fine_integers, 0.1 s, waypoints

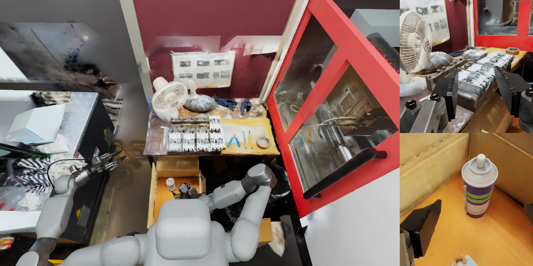R 390 79 -61, 54 54 -64, 70 -71 0, 84. L 458 353 282, 60 -80 -7, -80 -60 0, 37. Camera -83 -27 1283, 56 -3 -83, -2 -100 3
39029,7943,-6132,-23906,-9823,-11127,8421,45843,35316,28181,17321,-8664,16152,3689

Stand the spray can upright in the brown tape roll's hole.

42512,11265,-11793,-24059,-9870,-11059,8507,45819,35304,28176,17340,-8625,16158,3824
